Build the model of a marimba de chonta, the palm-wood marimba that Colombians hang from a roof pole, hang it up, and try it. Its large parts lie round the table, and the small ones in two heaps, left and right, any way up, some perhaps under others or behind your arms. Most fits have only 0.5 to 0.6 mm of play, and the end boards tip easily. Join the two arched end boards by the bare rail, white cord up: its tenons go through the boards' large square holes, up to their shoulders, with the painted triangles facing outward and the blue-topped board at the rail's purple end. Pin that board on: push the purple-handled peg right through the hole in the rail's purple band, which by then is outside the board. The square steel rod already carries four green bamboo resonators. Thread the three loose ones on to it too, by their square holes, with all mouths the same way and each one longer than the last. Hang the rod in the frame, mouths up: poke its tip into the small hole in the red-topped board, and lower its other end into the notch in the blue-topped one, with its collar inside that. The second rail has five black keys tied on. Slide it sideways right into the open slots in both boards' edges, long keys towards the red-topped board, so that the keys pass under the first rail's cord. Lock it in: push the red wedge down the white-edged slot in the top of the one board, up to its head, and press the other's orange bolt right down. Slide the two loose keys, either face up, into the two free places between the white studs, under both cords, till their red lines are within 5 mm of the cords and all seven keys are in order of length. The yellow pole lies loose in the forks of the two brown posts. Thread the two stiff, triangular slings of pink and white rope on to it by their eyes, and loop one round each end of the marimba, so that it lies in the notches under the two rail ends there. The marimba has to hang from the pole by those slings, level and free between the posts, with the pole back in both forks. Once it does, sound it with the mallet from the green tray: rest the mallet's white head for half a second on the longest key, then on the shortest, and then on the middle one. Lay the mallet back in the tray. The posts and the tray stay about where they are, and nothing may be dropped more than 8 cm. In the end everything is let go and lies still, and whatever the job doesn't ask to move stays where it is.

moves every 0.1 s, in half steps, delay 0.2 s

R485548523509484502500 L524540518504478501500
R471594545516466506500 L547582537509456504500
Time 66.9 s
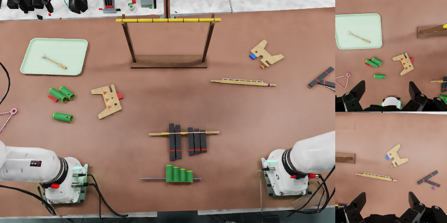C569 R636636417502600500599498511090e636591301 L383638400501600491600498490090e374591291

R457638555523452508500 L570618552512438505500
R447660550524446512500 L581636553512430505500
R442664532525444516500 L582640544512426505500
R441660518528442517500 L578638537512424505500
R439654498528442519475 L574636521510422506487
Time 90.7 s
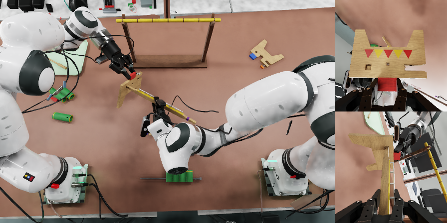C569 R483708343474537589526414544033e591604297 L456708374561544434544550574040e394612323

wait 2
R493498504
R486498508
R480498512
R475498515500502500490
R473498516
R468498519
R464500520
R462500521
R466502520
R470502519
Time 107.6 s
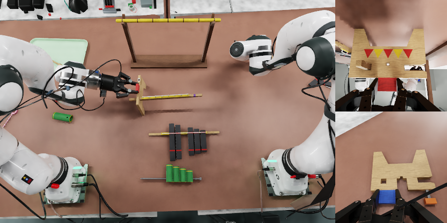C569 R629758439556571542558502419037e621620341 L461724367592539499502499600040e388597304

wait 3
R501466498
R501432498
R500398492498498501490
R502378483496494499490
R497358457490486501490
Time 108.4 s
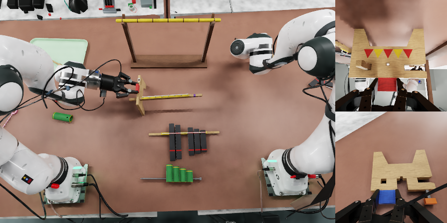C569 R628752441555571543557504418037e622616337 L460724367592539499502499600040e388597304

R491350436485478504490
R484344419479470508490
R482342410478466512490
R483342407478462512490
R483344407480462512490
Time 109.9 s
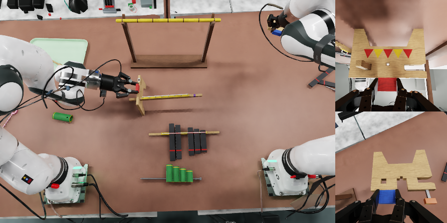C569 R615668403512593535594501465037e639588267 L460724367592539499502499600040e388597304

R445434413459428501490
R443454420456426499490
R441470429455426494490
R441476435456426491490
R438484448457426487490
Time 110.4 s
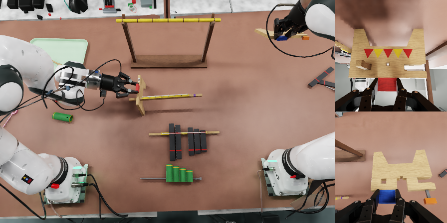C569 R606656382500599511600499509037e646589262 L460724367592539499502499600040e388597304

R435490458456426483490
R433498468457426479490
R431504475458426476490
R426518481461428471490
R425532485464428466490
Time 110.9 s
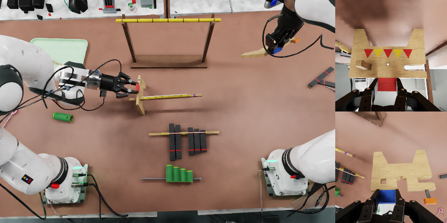C569 R595656367511598486584499554037e642588272 L460724367592539499502499600040e388597304

R425560491469426461490
R427584499474426457490
R430610509480432458490
R431626514485438459490
R433634522488442462490
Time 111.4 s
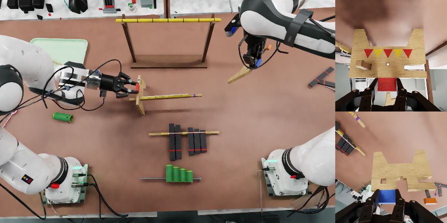C569 R580670359538590477553499585037e628588286 L460724367592539499502499600040e388597304

R433638528491444465490
R434632532491448467490
R436626532492450469490
R438612531493456473490
R440602533494458477490
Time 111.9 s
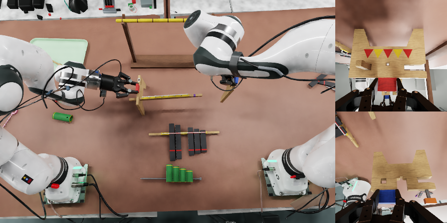C569 R569696357562577487523498597037e611594298 L460724367592539499502499600040e388597304

R444586532495464481490
R446572531496470485490
R444558532497476488490
R440546531498482492490
R436538530498486494490
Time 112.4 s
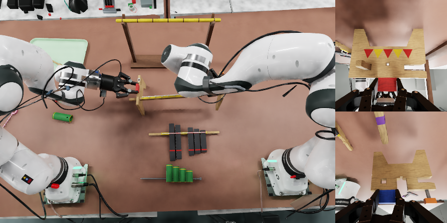C569 R560713357572569497505499600037e597603306 L460724367592539499502499600040e388597304

R433532528500488494490
R435528528500492494490
R438526525500494494490
R457518524500494494490
R473512524500496494490
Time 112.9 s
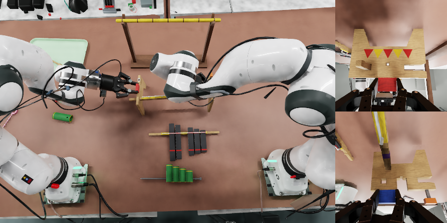C569 R549719358572569500500500600037e590610309 L460724367592539499502498600040e388597304

R487504522502496493490
R493500521502496493490
R495498520502496493490
R495498520502496493490
R496502516
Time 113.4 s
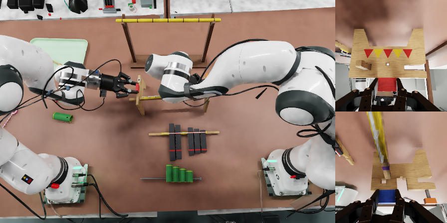C569 R547720359573568500500500600037e586614311 L460724367592539499502498600040e388597304

R497506511
R498506507
R501502504
hold
R502496499
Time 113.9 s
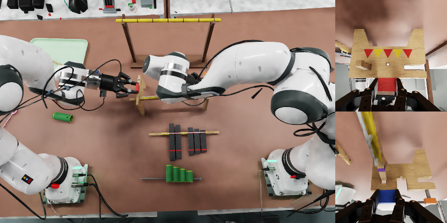C569 R546721361575566502498500600037e585616312 L460724367592539499502498600040e388597304

R501496498
R501496498
R501498498
R503498497
R504498499
R504498499
R504498499
R498498501
R492498502
R486498504
R483498505498500499490
R483498505
R485502504
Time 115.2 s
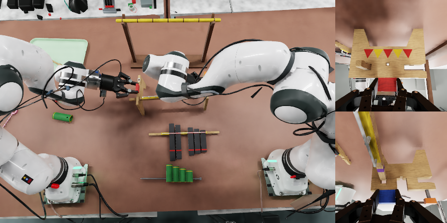C569 R545720361574567501499500600037e585616313 L460724367592539499502498600040e388597304

R486508504
R488512503
R490512501
R490510501
R492506500
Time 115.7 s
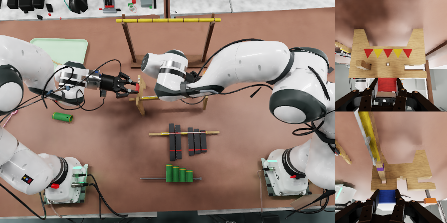C569 R544720361575567501499500600037e584617313 L460724367592539499502498600040e388597304

R496502499
hold
hold
R502496499
R502496501
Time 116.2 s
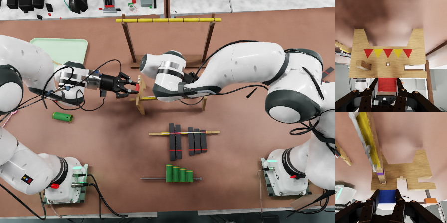C569 R543721361575566500498501600037e583619313 L460724367592539499502498600040e388597304

R502498501
R504498501
R504498501
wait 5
R498498499
R493498498
R491498498
R487500499
R485500500
R484500500
R486502502
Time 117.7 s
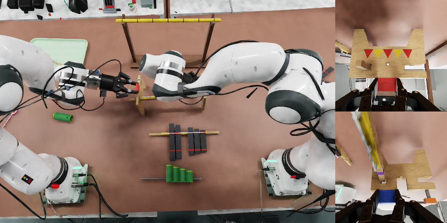C569 R542721361575566501498501600037e583619313 L460724367592539499502498600040e388597304

R488504501
R490506503
R490508503
R490508503
R490508503
R492508502
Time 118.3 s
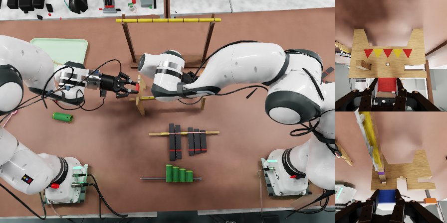C569 R541720361575566501498501600037e582619313 L460724367592539499502498600040e388597304

R496506499
hold
hold
hold
hold
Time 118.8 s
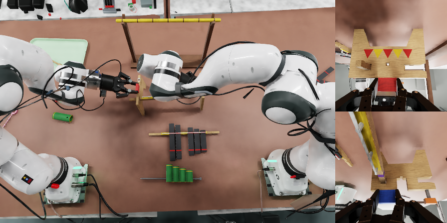C569 R540721361575566501498501600037e581621314 L460724367592539499502498600040e388597304

R491498498
R483500498502500501490
R479500498
R477502498
R479502498
R481504499
R481504499
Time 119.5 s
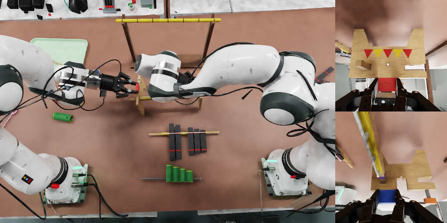C569 R537721361574567502498500600037e580622313 L460724367592539499502498600040e388597304

R481504499
R487502499
R492502500
hold
hold
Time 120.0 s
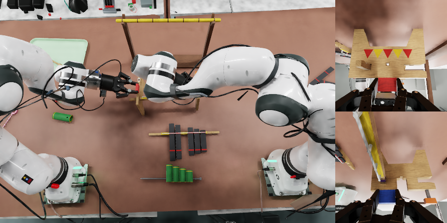C569 R534721361575567502498500600037e578625314 L460724367592539499502498600040e388597304

hold
hold
R491500498
R481500499
R481502499
R479502499
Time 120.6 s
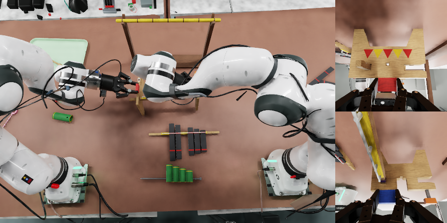C569 R534721361575567501498501600037e577626314 L460724367592539499502498600040e388597304

R479504499
R479502499
R479502499
R478500502
R478500502
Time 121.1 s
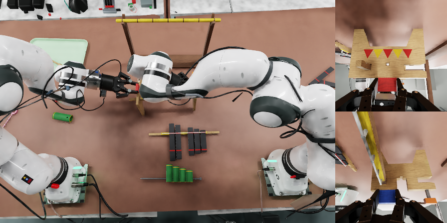C569 R530721361575567501498501600037e575629314 L460724367592539499502498600040e388597304

R482500503
R488502501
R494502502
R495500503
R495500503
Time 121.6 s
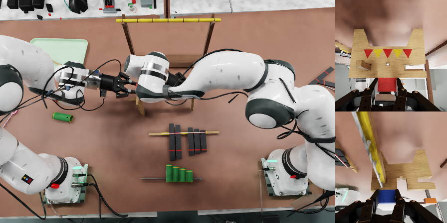C569 R528721360575566500499501600037e574632314 L460724367592539499502498600040e388597304

R495498503
R495500503
R494500502
R494502502
R494502502
R496502501
R496502501
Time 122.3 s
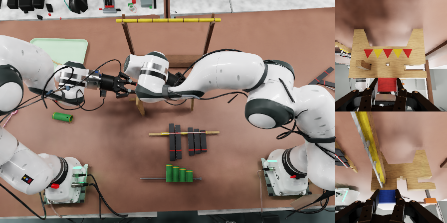C569 R528721361575566501499500600037e573632314 L460724367592539499502498600040e388597304

R496502501
R496502501
R499504498 L502502499499500504490
R503506495501502502490 L506500498498500507490
R507508494499504504490 L510500499499500511490
R512512491500504506490 L514498498499500513490
R515514488500506508490 L518498497500500515490
R517516485500506508490 L520496497498500515490
R518514483499506511490 L520496497500500515490
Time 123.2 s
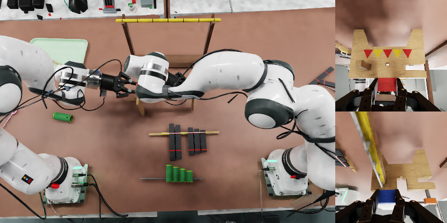C569 R528722361575566501499500600037e574632314 L461724367591543500501497600040e388596303

R520510480499506513490 L520496497499500513490
R519508478499508513490 L522494496499500513490
R520508476499508513490 L522494496499502513490
R518508474497508511490 L520498497499502511490
R516512475496508509490 L518500497498502509490
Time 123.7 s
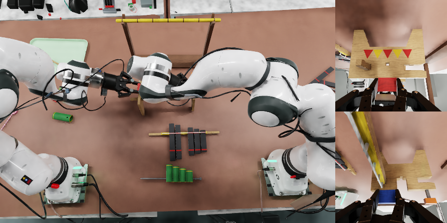C569 R530724361574568501500499600037e575630315 L463724367588547501501497600040e388595301

R514510475496508509490 L515500496500502506490
R514508475496508507490 L514500496
R513504478496508507490 L514500496
R513502478496508507490 L514500496
R513500478496508507490 L514500496
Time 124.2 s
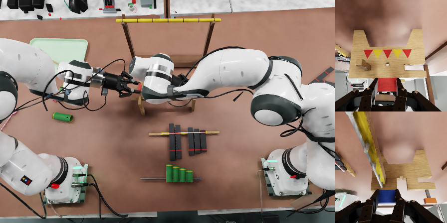C569 R530725361573568502499498600037e577628315 L463725368587549501501497600040e388595300

R513502478496508507490 L514500496
R513502480495508505490 L514500496
R512502482497504503490 L514500496
R511506487 L514500496
R510508491 L514500496
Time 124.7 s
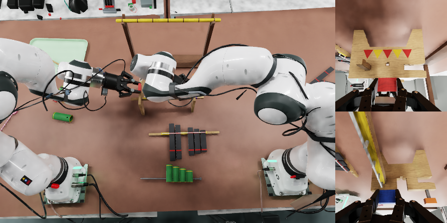C569 R531724359570571498503500600037e578626315 L463725368587549501501497600040e388595300

R509506495 L514500496
R508504500 L514500496
R509500502 L514500496
R509500504 L512500497
R509500504 L512500497
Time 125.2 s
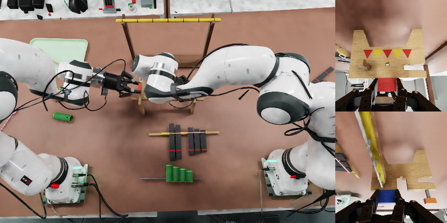C569 R531725358570572498503500600037e579624315 L463725368587549501501497600040e388595300

R507500504 L512500497
R507500504 L512500497
R507500502 L512500497
R505500503 L512500497
L512500497
L512500497
L512500497
L512500497
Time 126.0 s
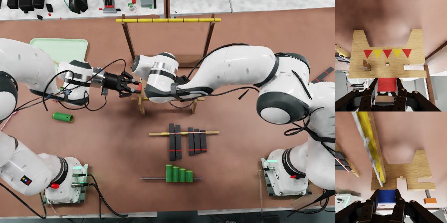C569 R532725358571571497503500600037e579624315 L464725367587549501501497600040e388595300

L512500497
L512500497
L512500497
L512500497
L512500497
R497496503 L511496495
R497492503 L511492495
R497492503 L511494495
R495494503 L511496495501502504490
R495498503 L509498495
R495500503 L509502495
R495500503 L509502495
R494500502 L509502495
R494500502 L509502495
R494500502 L509502495
R494500502 L509502495
R494500502 L509502495
R496500501 L509502495
L509502495
